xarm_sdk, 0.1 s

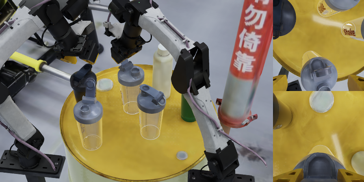R 323 47 220, 20 26 -95, 77 -64 -1, 33. L 181 148 310, 24 -30 -92, -25 -94 24, 59. Camera -702 -127 1043, 72 9 -69, 12 -99 0
right.set_servo_cartesian([322.6, 46.5, 219.6, -179.3, -18.9, 50.2])
right.set_gripper_position(297)
left.set_servo_cartesian([181.4, 147.8, 309.8, 165.2, -17.4, -10.4])
left.set_gripper_position(532)

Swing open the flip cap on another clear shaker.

right.set_servo_cartesian([323.8, 46.0, 210.6, -180.0, -17.7, 50.7])
right.set_gripper_position(238)
left.set_servo_cartesian([181.3, 147.9, 310.0, 165.2, -17.5, -10.3])
left.set_gripper_position(538)
